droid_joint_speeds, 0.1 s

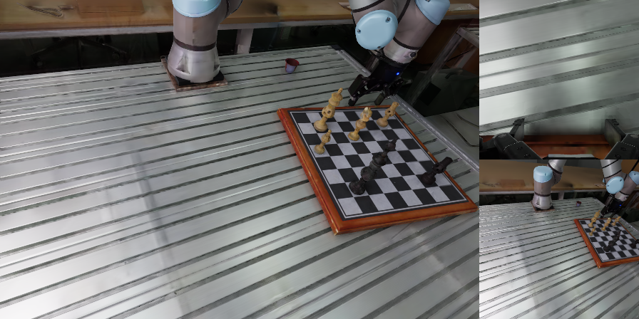R joints 133 -69 117 -137 -88 54, 274 451 6, -6 1 -100, 20 98 0, 90. Camera 722 -272 500, -55 39 -74, 42 89 16

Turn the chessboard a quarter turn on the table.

[-0.03, 0.04, -0.06, 0.01, 0.00, 0.05, 0.00]
